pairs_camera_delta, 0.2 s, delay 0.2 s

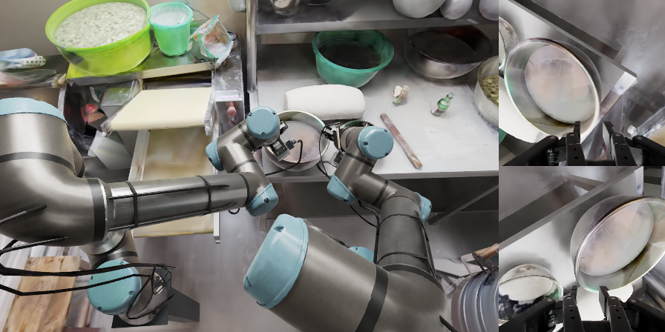R 286 -95 933, -3 -14 99, -87 -48 -9, 33. L 67 -89 931, 11 4 99, -81 58 7, 33. Camera 943, -1 -52 -85

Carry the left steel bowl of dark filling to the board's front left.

R: position x=-1 y=-7 z=-22 rotation rx=-0.1 ry=-0.1 rz=+0.0 grip=-1 | L: position x=-1 y=-9 z=-21 rotation rx=+0.0 ry=-0.1 rz=+0.1
